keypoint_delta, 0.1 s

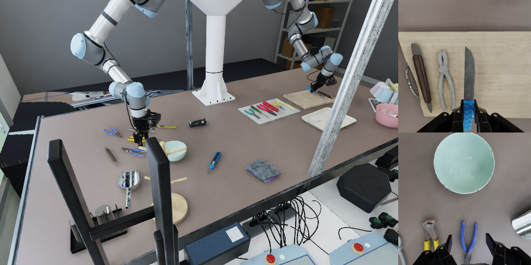R -289 712 956, -1 100 0, -21 -1 -98, 73. L 903 727 1664, -13 94 32, -92 0 -38, 21. Camera 789, 0 56 83, 100 0 0

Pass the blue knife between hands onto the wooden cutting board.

R458503504514500493492500508 L500500500520500508481500492
